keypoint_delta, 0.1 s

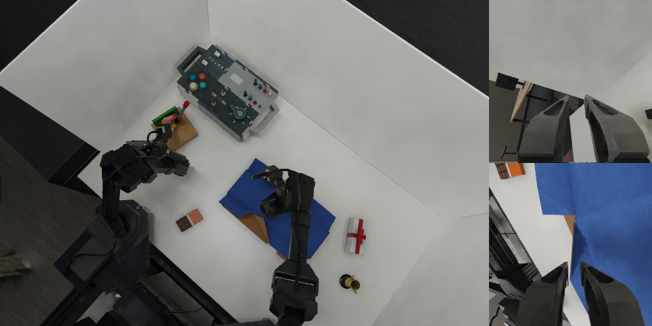R 90 1128 84, -40 85 -35, 79 51 34, 13. L -371 1135 319, -87 24 44, 39 87 31, 17. Camera 1269, 1 98 22, 100 -1 0

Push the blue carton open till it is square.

R558504465501514529507512541 L539491479500512490497502494
